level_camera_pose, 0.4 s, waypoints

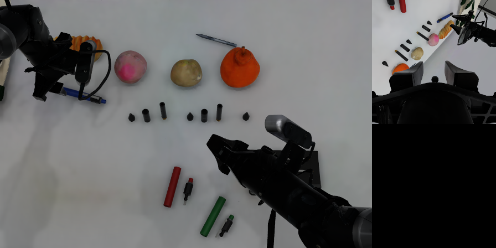R 46 655 276, -56 46 69, -63 -78 0, 39. L -277 780 483, 4 99 12, 30 -12 95, 44. Camera 841, -2 90 44, 100 3 0
R512664319444546569437422500039 L431695371504599512530488595044

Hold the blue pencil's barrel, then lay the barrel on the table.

R511661319442542570438421496040 L431695371504599512529488595044
